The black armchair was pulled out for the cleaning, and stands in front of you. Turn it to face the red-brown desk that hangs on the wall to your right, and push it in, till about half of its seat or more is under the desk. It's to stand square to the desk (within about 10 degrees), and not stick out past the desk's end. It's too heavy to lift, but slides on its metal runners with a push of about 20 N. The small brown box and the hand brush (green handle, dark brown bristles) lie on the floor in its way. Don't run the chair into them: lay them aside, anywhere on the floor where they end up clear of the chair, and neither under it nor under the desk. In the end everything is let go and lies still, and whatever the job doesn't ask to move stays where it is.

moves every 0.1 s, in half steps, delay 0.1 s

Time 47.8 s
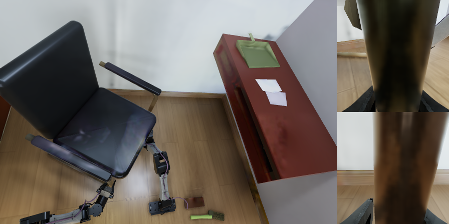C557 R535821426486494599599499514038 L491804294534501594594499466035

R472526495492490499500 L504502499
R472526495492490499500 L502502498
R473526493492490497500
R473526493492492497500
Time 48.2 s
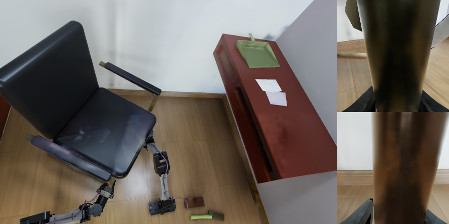C557 R535821426485494599599499515038 L491804294534501594594499466035

R473526493492492497500
R473526493492492497500
R473526493492492497500
R475526494492492497500
R475526494492492497500
R473526493492492497500
R489516468496496497524 L503502496
R504506442500498500524 L505502495
R520506404500502500514 L507502497
R539468387510508504500 L506502499
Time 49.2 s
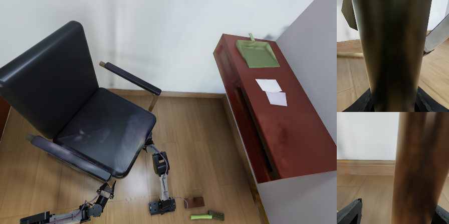C557 R532827423480499598598498520062 L492804293534501594594499466035

R580416390519518507500 L522500492500508502500
R625378408529528511500 L538496480500518500500
R697352452534546514500 L560494468500532500500
R743350488534558514500 L581494453500544500500
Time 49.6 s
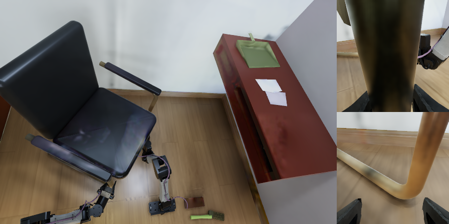C557 R530841400471515594595496530063 L492804293535502594594499465035

R761364504531562511500 L607492445502550498500
R756384497525560508500 L634492440502554498500
R744396485519556507500 L654492439502552500500
R737404477517554505500 L663494438502552502500
